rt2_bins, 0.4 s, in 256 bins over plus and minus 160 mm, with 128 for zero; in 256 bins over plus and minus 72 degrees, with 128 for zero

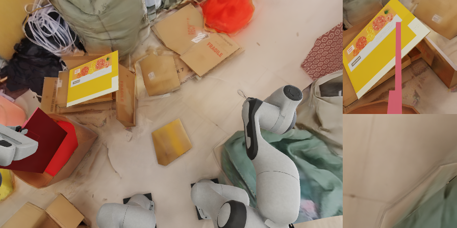R 317 -499 362, -1 0 -100, -68 -73 1, 0. L 392 460 619, 48 -19 -85, -60 -78 -16, 6. Camera 138 -20 1269, 30 -6 -95, -21 -98 0

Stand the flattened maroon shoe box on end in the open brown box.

0 128 128 128 128 128 128 255 115 113 65 131 126 128 255
